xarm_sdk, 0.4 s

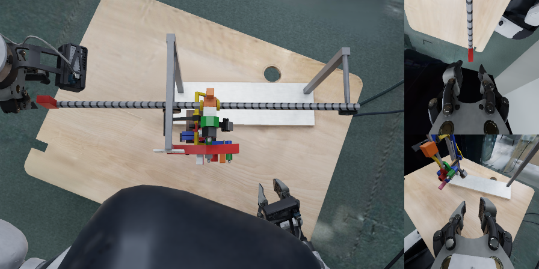R 276 -121 171, 72 62 -32, 65 -76 0, 30. L 250 348 430, -1 1 -100, -93 -37 0, 34. Camera 193 9 1092, 15 6 -99, 37 -93 0
right.set_servo_cartesian([275.5, -120.9, 170.8, 179.1, -71.4, 41.6])
right.set_gripper_position(212)
left.set_servo_cartesian([249.6, 348.2, 429.9, 179.7, 0.7, -68.5])
left.set_gripper_position(240)

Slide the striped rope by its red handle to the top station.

finish()
